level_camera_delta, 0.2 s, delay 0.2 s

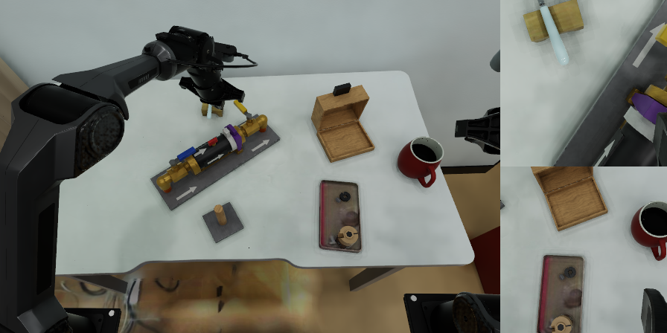R 305 362 248, -1 83 55, 100 4 -5, 12. L -91 567 487, 12 96 26, 94 -3 -34, 0. Camera 728, -3 87 48, 100 3 0

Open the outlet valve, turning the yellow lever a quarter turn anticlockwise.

R500500500500500500499 L564510552522513493500
